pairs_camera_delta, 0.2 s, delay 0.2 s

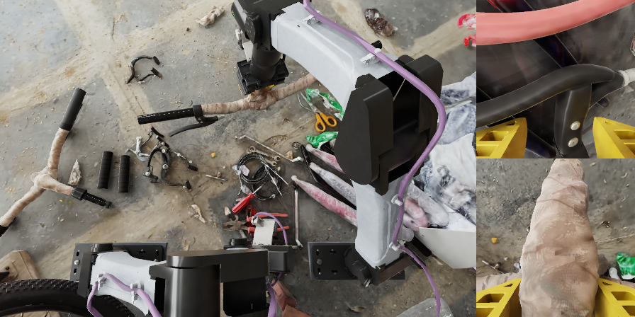R 51 -184 615, -3 16 99, 94 -32 9, 45. L 101 285 718, 43 29 85, 90 -7 -43, 44. Camera 799, 0 -26 -97

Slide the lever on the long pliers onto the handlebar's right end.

R: grip=-45 | L: position x=+12 y=+6 z=+1 rotation rx=-0.8 ry=+1.8 rz=-1.0 grip=-1
